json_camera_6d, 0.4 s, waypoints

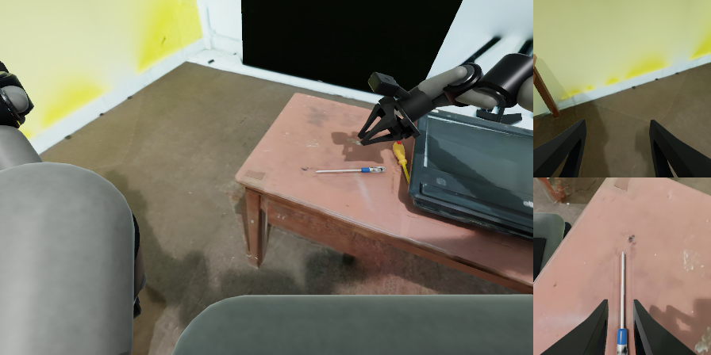R 216 -88 577, -69 51 52, -5 -75 66, 19. L -522 -175 472, -68 -39 63, 73 -43 52, 50. Base. Camera 482, 1 -67 -74
{"right": {"position": [0.216, -0.088, 0.577], "rotation": [-0.725, -0.427, -0.540, -0.052, -0.748, 0.662], "gripper": 0.019}, "left": {"position": [-0.522, -0.175, 0.472], "rotation": [-0.066, -0.813, -0.578, 0.735, -0.432, 0.523], "gripper": 0.050}, "base": [0.000, 0.000, 0.000]}

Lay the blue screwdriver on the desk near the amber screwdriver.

{"right": {"position": [0.234, -0.084, 0.584], "rotation": [-0.804, -0.360, -0.473, -0.055, -0.747, 0.663], "gripper": 0.044}, "left": {"position": [-0.522, -0.175, 0.472], "rotation": [-0.063, -0.811, -0.581, 0.736, -0.431, 0.522], "gripper": 0.050}, "base": [-0.001, 0.000, 0.000]}
